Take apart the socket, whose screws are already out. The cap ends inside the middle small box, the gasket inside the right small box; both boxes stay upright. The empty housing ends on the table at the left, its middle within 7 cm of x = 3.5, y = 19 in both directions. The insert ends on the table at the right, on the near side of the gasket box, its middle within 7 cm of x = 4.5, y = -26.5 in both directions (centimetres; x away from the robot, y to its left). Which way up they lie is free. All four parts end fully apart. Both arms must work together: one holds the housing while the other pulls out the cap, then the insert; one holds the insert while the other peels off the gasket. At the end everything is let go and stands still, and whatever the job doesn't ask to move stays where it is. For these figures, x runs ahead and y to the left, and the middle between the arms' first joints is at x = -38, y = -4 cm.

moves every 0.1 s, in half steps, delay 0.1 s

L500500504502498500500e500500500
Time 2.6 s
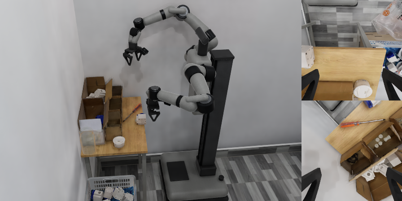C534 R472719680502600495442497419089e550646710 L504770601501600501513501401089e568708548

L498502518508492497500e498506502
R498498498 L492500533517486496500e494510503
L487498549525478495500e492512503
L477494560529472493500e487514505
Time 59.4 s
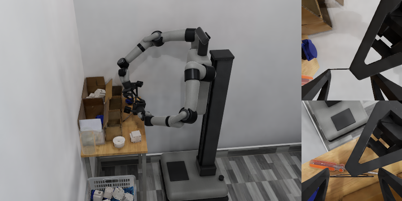C534 R473778659542590487467501406067e512687704 L473778660466485593526404494056e551742568

hold
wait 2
R502502500500500500495
R500500500500502500495
R500500500500502500492
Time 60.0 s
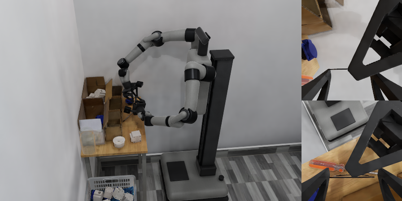C534 R473778659541590486467501406064e512687704 L473778660466485593526404494056e551742568

R500498500500500500492
R500498500498500500492
R500498500500500500492
R500500500500500500492
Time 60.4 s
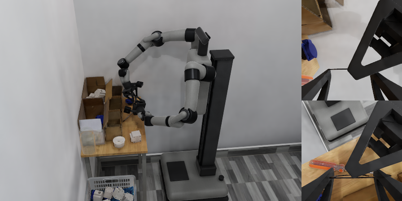C534 R473778659541590486467501406052e512687704 L473778660466485593526404494056e551742568

R500498500500500500492
R500498500498500500492
R500498498500500500495
R500500498500500500495
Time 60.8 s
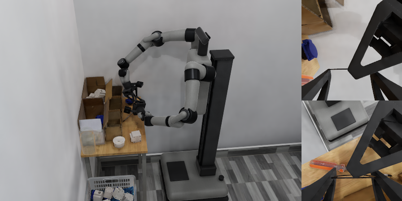C534 R474778659542590487467501406047e512687704 L473779660466485593526404494056e551742568

R500500500500500500506
hold
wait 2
L500500500500500500514
L500500500500500500512
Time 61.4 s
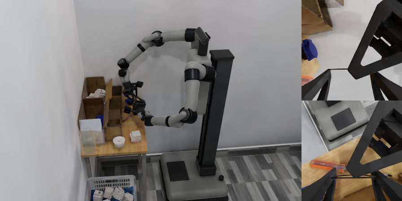C534 R474778659542590487467501406047e512687704 L473779660466485593526404494058e551742568

L500500500500500500508
hold
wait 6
R484496520509492511500
R467494541518486522500
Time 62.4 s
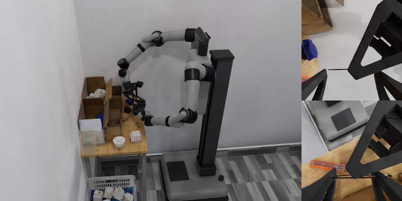C534 R473778659541590488467502405047e512686704 L473779660466485593526404494067e551742568

R456488551523482529500
R457486546523482531500
R457488546523482529500
R457486548521484528500
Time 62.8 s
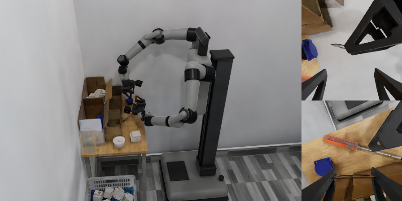C534 R466777669524597505477511403047e513681702 L473779660466485593526404494067e551742568

R455486547521484528500
R454484549523482529500
R453482547523484529500
R455482543521484526500
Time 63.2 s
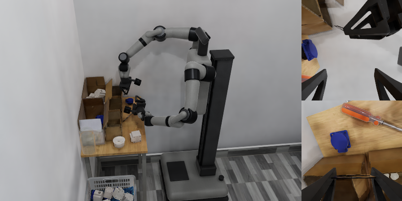C534 R457775680504597522485523404047e516676701 L473779660466485593526404494067e551742568

R455482543519484526500
R457482542519484524500
R457486540517486524500
R455490539517486524500e504496515
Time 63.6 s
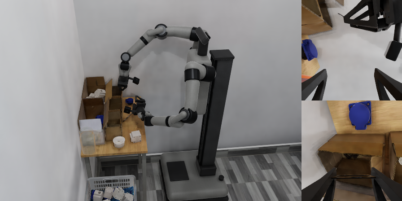C534 R449772689485592535490534406047e517673700 L473779660466485593526404494067e551742568

R460506538512488521500e497508524
R463520540506492519500
R473544541500496514500
R480554532497496510500
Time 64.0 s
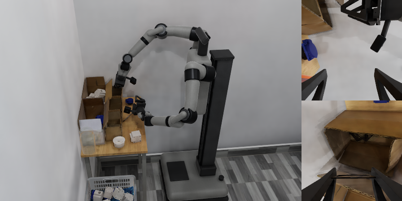C534 R440774697467586540492539408047e517675703 L473779660466485593526404494067e551742568

R481556524493498507500
R479556526493498507500e485544529
R475554529493500507500e485548529
R477556528491500505500
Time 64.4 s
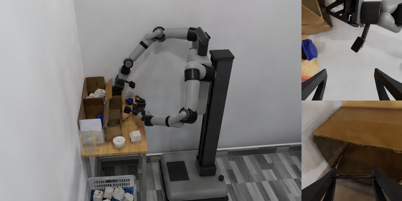C534 R436783700462586535493536407047e515681706 L473779660466485593526404494067e551742568

R477552522494500503500
R480544516
R481534506496498502500
R490522495
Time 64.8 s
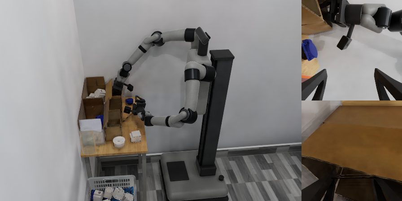C534 R432792705461586533492532406047e512689708 L473779660466485593526404494067e551742568

R494518501
R490516503498498500500
R490518501
R496518500
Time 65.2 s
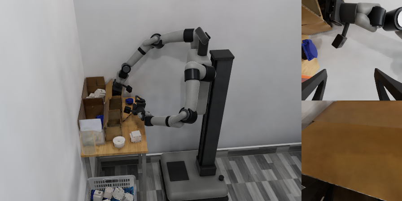C534 R430795706460586531493531405047e511693707 L473779660466485593526404494067e551742568

R496518500498498500500
R494516499
R494516503498500500500
R496512500
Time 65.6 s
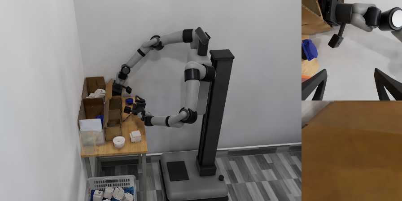C534 R429798706459586530493530405047e511695706 L473779660466485593526404494067e551742568

R500508496
R500504496
hold
hold
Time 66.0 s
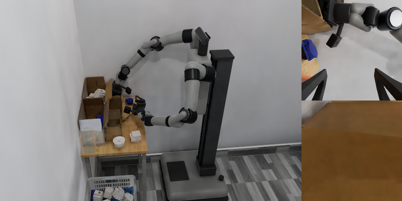C534 R428799706459586530493529405047e510696706 L473779660466485593526404494067e551742568

hold
R502502498498498500514
R500500498498498500511
R500500502500500500508
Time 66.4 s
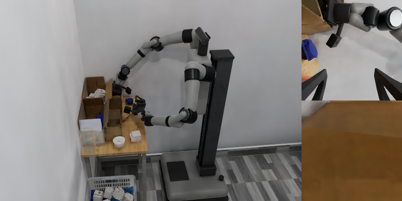C534 R428799706459587529494529404054e510697705 L473779660466485593526404494067e551742568

hold
hold
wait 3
R509482495502502500500
R515464490504502498500
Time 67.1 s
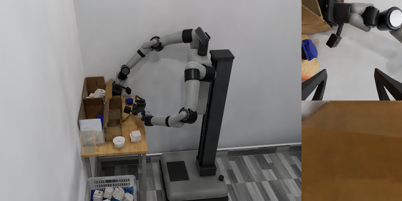C534 R429799706460587529494529404057e511696706 L473779660466485593526404494067e551742568

R516448486506502501500
R509440495508504503500
R513446495506504501500
R513448491506504501500
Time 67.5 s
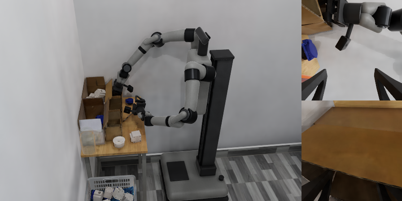C534 R433792702461586532493532406057e512689707 L473779660466485593526404494067e551742568

R517442490506504499500
R522440486507504495500
R524436485509504493500
R524436481509502493500
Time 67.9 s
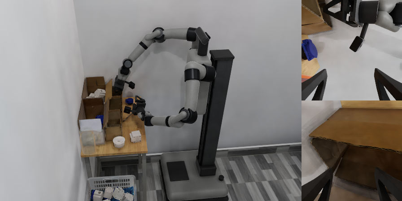C534 R437782699465586537492537407057e515681707 L473779660466485593526404494067e551742568

R527436477507502491500
R525436477507504491500
R512458485504502496500
R501482492
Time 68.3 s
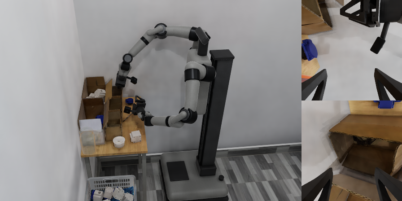C534 R442771696471586542493542410057e518674705 L473779660466485593526404494067e551742568

hold
hold
hold
hold
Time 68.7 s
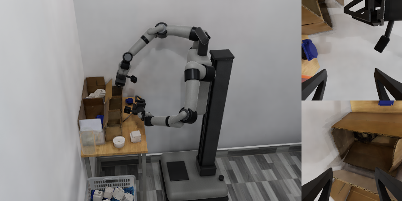C534 R442769696471586543493542410057e518673705 L473779660466485593526404494067e551742568

hold
hold
hold
hold
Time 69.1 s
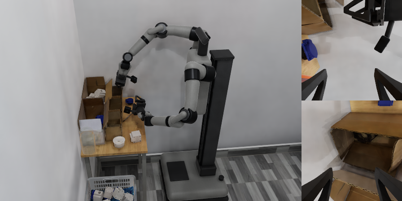C534 R442769695471586543493542410057e518673705 L473779660466485593526404494067e551742568

hold
hold
hold
hold
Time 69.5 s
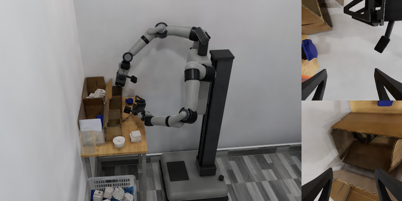C534 R442770695471586542493542410057e518673705 L473779660466485593526404494067e551742568

hold
hold
hold
hold
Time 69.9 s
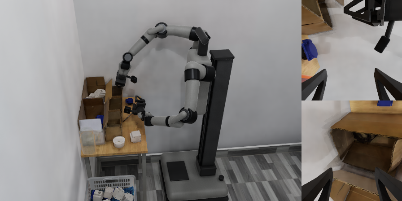C534 R442770695471586542493542410057e518673705 L473779660466485593526404494067e551742568

done
